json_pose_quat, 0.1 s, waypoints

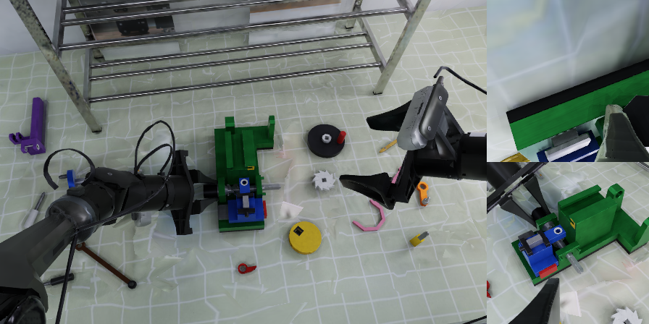R 335 -149 216, 49 65 -58, 81 -59 3, 100. L 380 82 45, 27 -64 -72, 92 -6 39, 26. Camera 92 59 676, 47 -7 -88, -14 -99 0
{"right": {"position": [0.335, -0.149, 0.216], "rotation": [0.199, -0.788, -0.408, -0.416], "gripper": 0.100}, "left": {"position": [0.380, 0.082, 0.045], "rotation": [0.360, 0.720, 0.584, -0.107], "gripper": 0.026}}

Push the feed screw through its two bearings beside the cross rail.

{"right": {"position": [0.335, -0.149, 0.217], "rotation": [0.196, -0.789, -0.408, -0.415]}, "left": {"position": [0.378, 0.081, 0.046], "rotation": [0.363, 0.720, 0.580, -0.112], "gripper": 0.024}}
